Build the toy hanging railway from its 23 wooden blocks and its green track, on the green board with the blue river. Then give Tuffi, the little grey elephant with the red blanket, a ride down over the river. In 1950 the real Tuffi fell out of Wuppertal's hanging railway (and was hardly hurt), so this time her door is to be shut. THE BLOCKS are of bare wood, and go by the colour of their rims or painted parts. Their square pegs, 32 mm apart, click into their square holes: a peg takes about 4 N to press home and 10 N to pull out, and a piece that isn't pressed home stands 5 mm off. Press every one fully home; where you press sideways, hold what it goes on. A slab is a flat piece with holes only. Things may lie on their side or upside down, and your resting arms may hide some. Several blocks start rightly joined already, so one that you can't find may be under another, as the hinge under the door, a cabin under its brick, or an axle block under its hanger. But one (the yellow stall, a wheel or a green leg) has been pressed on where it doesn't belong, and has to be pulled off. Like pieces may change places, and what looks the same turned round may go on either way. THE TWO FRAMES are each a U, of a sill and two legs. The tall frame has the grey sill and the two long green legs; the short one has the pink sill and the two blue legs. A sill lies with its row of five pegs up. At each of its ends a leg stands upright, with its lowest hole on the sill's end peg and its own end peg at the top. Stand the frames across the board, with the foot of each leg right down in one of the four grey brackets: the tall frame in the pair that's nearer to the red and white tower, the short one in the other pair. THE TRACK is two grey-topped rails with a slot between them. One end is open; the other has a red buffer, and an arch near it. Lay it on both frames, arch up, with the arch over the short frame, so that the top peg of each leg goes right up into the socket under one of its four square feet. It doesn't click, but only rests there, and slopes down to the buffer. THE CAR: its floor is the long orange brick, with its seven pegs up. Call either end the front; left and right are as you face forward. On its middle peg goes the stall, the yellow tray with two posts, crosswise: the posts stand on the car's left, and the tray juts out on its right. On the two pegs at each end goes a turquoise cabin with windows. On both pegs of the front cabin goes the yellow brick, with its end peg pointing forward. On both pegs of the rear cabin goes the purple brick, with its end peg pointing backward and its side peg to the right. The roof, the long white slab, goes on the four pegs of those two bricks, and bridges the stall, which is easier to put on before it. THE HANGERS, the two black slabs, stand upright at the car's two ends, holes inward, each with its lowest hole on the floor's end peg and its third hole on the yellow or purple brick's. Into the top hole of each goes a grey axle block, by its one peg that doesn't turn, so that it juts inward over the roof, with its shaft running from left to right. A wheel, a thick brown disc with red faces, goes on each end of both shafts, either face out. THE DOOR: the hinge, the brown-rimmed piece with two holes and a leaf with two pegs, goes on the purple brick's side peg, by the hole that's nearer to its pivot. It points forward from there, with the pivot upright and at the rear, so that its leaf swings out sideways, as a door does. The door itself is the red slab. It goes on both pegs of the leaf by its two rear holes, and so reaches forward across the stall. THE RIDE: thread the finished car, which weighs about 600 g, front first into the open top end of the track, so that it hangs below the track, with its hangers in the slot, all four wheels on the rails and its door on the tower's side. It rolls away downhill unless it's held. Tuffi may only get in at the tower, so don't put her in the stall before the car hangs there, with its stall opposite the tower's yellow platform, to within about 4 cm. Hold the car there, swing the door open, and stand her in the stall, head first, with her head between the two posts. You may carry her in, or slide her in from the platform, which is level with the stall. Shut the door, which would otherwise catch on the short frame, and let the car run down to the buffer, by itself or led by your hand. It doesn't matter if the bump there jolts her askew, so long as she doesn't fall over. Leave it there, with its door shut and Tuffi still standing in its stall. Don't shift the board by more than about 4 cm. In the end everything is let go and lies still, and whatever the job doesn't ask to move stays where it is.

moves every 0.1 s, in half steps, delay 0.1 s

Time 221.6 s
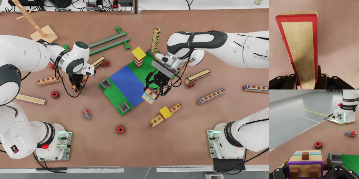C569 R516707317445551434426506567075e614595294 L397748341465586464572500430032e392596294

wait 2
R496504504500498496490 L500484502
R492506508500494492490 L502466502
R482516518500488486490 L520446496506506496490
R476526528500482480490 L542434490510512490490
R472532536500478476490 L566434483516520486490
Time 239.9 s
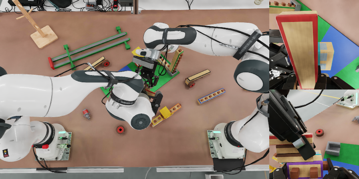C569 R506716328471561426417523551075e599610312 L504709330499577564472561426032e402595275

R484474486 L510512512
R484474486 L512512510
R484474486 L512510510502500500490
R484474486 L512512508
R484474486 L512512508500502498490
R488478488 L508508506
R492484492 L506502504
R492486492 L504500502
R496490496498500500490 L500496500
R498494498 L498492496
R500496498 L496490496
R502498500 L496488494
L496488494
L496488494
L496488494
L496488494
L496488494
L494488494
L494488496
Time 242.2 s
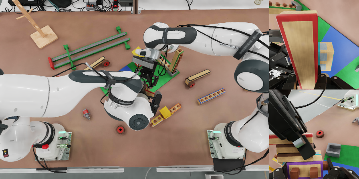C569 R506715328471560425417523550075e599610312 L503708330501577564472562426032e400595274

R506508506
R506508506
R504504504
R500500500500500500490
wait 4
L498498500502500502519
L498498500502500502519
L498498500502500502519
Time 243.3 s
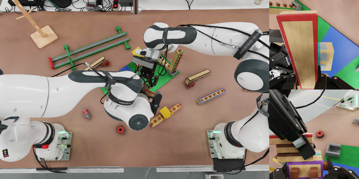C569 R506715328471560425417523550075e599610313 L503707330501577564472562426034e400594274

L498500500500500502514
L498508502
L496516504
L496518504
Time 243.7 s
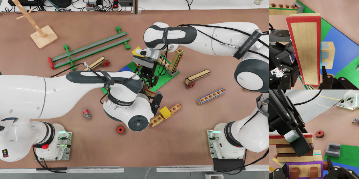C569 R506715328471560425417523551075e599610313 L503705329501576565472563427051e399594274

L498518502
L498518502
L500516500
L502510500
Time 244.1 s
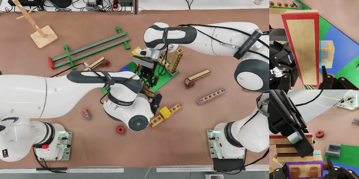C569 R506715328471560425417523551075e599610313 L503706330500576565471562427051e399594274

L504506500
L506500500
L506498498
L506498498
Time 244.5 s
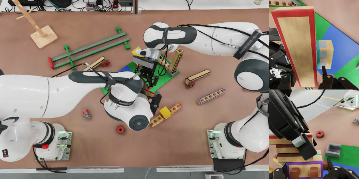C569 R506715328471560425417523550075e599610313 L502708330499576565471562427051e400595274

L506498498
L504498498
L504498498
hold
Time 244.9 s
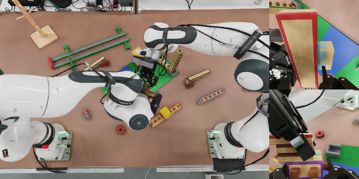C569 R506715328471560425417523550075e599610313 L503707330500577564471562426051e400595274

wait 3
L500496496
L498492492
L498488490
L496484490
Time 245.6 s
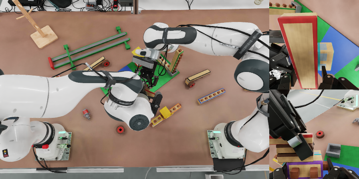C569 R506715327471560425417523550075e599610313 L503707329501577564472561426051e400595274

L494480490
L492476490
R518492496502504498490 L490472488
R534482490504508498490 L488468488
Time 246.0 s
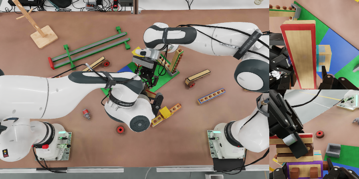C569 R506715328471560425417523550075e600609312 L505707327501578563472561426051e400594274

R560470481508514494490 L486466486
R582460469510520490490 L484464486
R576458469510518492490 L482468488
R582462463510526486490 L464458490492500502500
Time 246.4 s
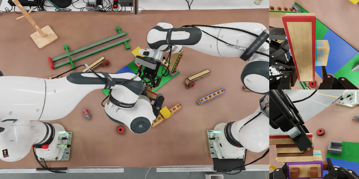C569 R511714327470563428420524555075e603605308 L505704325501578563472561426051e399594273

R586468459510532478490 L446448491480500504500
R588480459508538472490 L420458511466500506500
R588486459508540470490 L404470537458500506500
R568490469508530478490 L416484539468502502500
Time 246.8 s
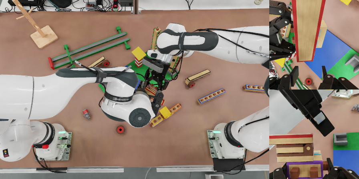C569 R520710322468570436431530566075e611597297 L501700324499585553471550419051e394592272

R560494471508528480490 L414500541470502500500
R556498473506528478490 L410514531468502500500
R550502475506526478490 L414518521470502502500
R550504475506526478490 L406520521470502502500
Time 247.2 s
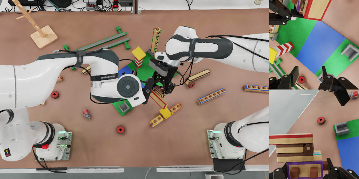C569 R527709320467575442446535576075e618593288 L491700331498593537471534411051e386591273

R548506474508524478490 L400518519472502500500
R550506475510526476490 L394520515470502500500
R542502478508518482490 L414514507478502498500
R542502478508518482490 L412514503480502498500
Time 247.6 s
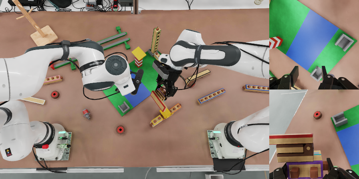C569 R532711317468579448460538583075e622591282 L479704336496598522470520407051e381590274

R544504478508520482490 L410516499480502498500
R546506480510524480490 L400520497478502500500
R540506482508520484490 L414516495482502500500
R542504480508520482490 L408516493482502500500
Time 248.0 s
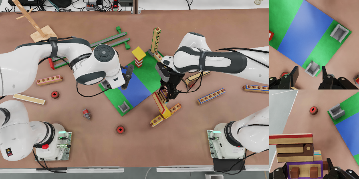C569 R536712315470583453472540587075e625590277 L468707339496599512470510405051e376589274

R542504482508522482490 L404518489482502500500
R544506482510524480490 L394522487480502500500
R538504486510518484490 L410516485484502500500
R540506486510520484490 L408514483482500500500
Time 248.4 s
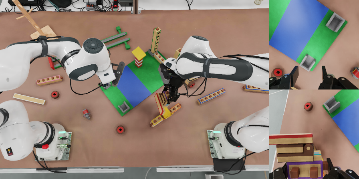C569 R539713314472586458485540591075e628590272 L457710341496600504470502405051e372589274

R542506486510522484490 L406514479482498500500
R546508488510526480490 L396518477478496500500
R542506490508520484490 L414514477482496500500e454502478
R542506490510522484490 L412514475482494498500e452502476
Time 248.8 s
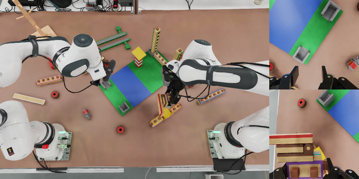C569 R542714312474589463499538592075e630590267 L445713342495600496471495404051e368589273

R542506492510524484490 L408512473484492498500
R546508494512528482490 L400514471482492498500
R542506496510520486490 L418510471486494498500
R544506496512522486490 L416510467484490498500
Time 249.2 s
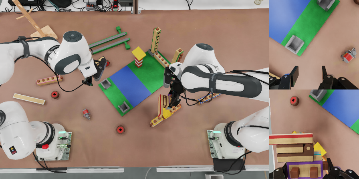C569 R545715310477592468514535592075e633590262 L432717342495599488476487404051e364589272

R546508498512524486490 L414510465484486498500
R548510498512528482490 L404512463482484498500
R544508500510522486490 L422508465486488496500
R542506502512522486490 L418508463486484496500
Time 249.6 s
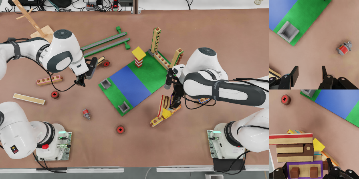C569 R548717309479594473525532591075e635591258 L421719342496598482483481403051e361590270

R542508504512524486490 L416508461486482498500
R546510504514528484490 L406510457486478500500
R542508504512522486490 L424506461488482500500
R542508506514524486490 L420506461490480500500
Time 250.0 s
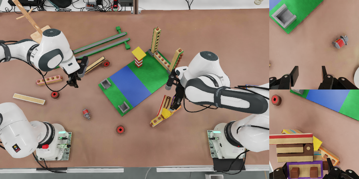C569 R551718309482596478538528588075e636591254 L410721340498597475494475403051e358590268

R544508508514526486490 L414506459490478502500
R546510510514530484490 L404508457490474502500
R548512512516534482490 L394508457490468506500
R550514515518536482490 L392508455490464506500
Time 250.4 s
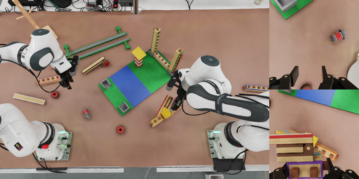C569 R554720308485597483551522583075e637593249 L399722338502595470506470405051e355591266

R546512514516532484490 L406506455492468508500
R548514518518532484490 L414506455492466508500
R546514520518532484490e497524438 L422506455494468508500
R544514522516530484490e493522442 L430504457494470510500
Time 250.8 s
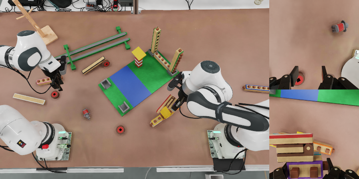C569 R557722309490599490566514574075e637594245 L385724335505594466523466409051e353592262

R538510520514522488490 L448502461496478508500
R534512520512520490490 L456502464496480508500
R532514518512516492490 L464502466498482506500
R530516516512514494490 L466502468498484506500
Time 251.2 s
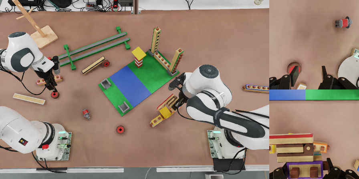C569 R560724310495600495575507566075e635595241 L377725333507593465535464413051e352592259

R528514516510512494490 L468502468498486506500
R526512514510512494490 L472500468498488506500
R524512514508510494490 L474500468498490506500
R524512514508510494490 L476500468498490506500
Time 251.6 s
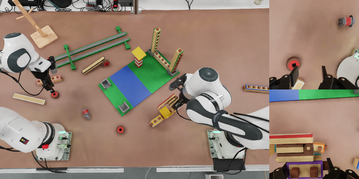C569 R561727310496600498578504562075e635596240 L373725333509593464542464417051e352592258

R524512514508510494490e488512474 L476500470498490506500
R522510514508508496490e488512474 L482500470498492504500
R520506512506506496490 L488498472498496504500
R518504512504504498490 L492498472
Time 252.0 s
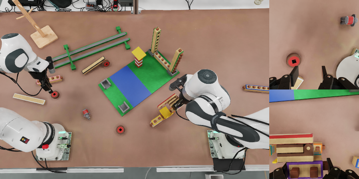C569 R562728311499600500580501559075e633596239 L370725332509593464546464419051e352592257

R514500510 L494498474
R514500508 L494498474
R512500508 L494498474
R512500506 L500498478
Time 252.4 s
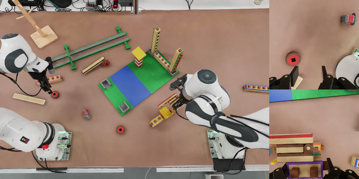C569 R563729312499600500581501559075e632596239 L369726331508592463546464419051e352592257

R510498504 L504496486
R508498504 L506496494
R504496502 L506498498
L504500502
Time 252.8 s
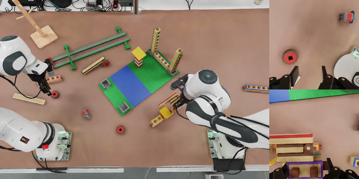C569 R564729312499600501582500557075e632597237 L369725328508593463547464419051e350593253

hold
L498502504
R498502496 L496502504
R498502496 L494502504
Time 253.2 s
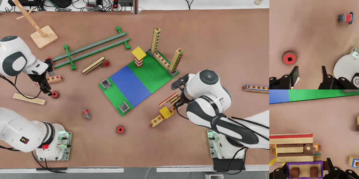C569 R564728313499600502582499558075e633597236 L370725328508593464546464419051e349594252

R500502496 L494502504
R500502496 L494502504
R500502496 L494502504
R498502496 L494502504
R500526496500502500490 L468504498498484506500
R500548498 L440506489496468508500
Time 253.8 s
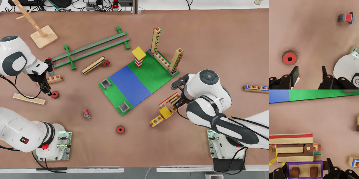C569 R564728313499600502581500558075e633597236 L370725328508593464547464419051e349594252

R500562500 L420508483494456510500
R498568502 L412508477494450510500
R492554500 L414506477494448512500
R488538500 L420504477496448512500
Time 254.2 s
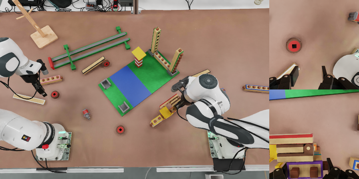C569 R566734312500600504581498558075e630596239 L359726326511592463564465432051e350594251

R484522500 L426504479496450512500
R484512500 L428504479496450512500
R482508502 L432506481494448512500
R482506502 L434506481494448512500
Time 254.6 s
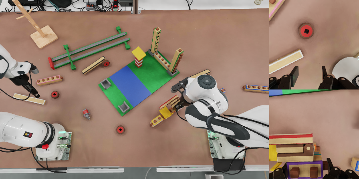C569 R567737312500600503582498557075e628595243 L348727323515592465582469452051e352594248

R484506500e482498514 L436508485494448514500
R486506498e482498510 L438508487496450514500
R492504500 L442510491496450514500
R496502502 L446512495498448514500
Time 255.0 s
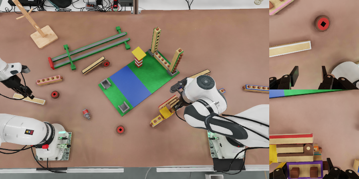C569 R565738312499600503582499557075e627594244 L339727320518592466593473476051e354593248

L448512497498448514500
L452514500498448514500
L456514502498448512500
L458514504498448512500
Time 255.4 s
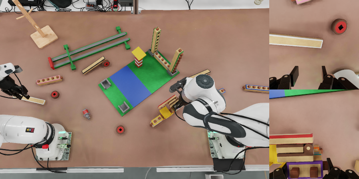C569 R564738312499600502582500557075e626594245 L331728319520593469598480502051e355593250

L464514508498448512500
L468514510500446510500
Re496506484 L474516514500446510500
Re494506482 L478516516500444508500
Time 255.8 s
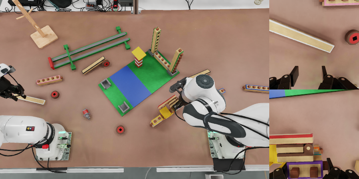C569 R564738312499600502582500557075e625594245 L325730319520594473595488527051e356592253

R504498502 L480516518500444506500
R504494504 L482516520500444506500
R502492504 L482516520502444506500
R502492504 L484518522502442506500
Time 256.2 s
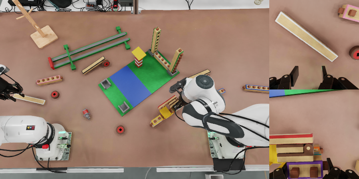C569 R564739312499600502582500557075e625594245 L321731321521595477585493552051e357591256

R502494502 L486518522502442506500
R504494502 L488518522502442504500
R504496500 L486518522500444504500
R504498498 L486518522500444504500
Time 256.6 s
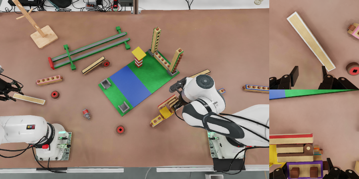C569 R564738313498600503582500557075e625595244 L319733323523596483568497573051e357591260

R504500498e494506486 L484520522500444504500
R504502498e492506488 L484522520500442504500
L486524520500444502500
L488526518502448502500
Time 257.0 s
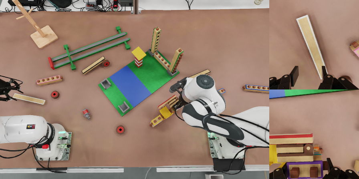C569 R564738312499600502582499557075e625595242 L317736325524596488546500589051e357591264

L490530514502456502500
L494532512502464500500
L498528508502474500500
L502528506502484500500
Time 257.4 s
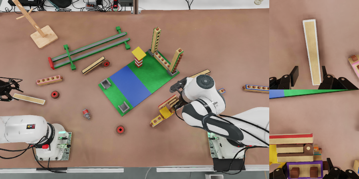C569 R565738313499600503582499557075e624596241 L315739327525597492528501596051e356591269

L504526506502488500500
L508526506502492498500
Re492504490 L512526506504494498500
Re492506490 L512526506
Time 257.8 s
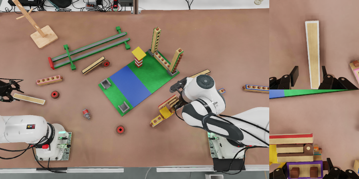C569 R565738312499600502582499557075e624596241 L315742327525597492523502597051e356591273

L510522506
R498496502 L510516504
R496496502 L508512504
R496496500 L508508504506500498500
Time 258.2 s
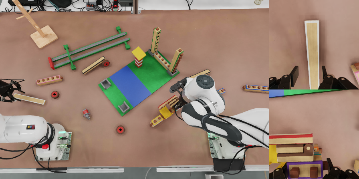C569 R565738312499600502582499557075e623596240 L315744327524597491522503597051e356591276

L508508506506500498500
L508508506506500498500
L508508502
L506506500
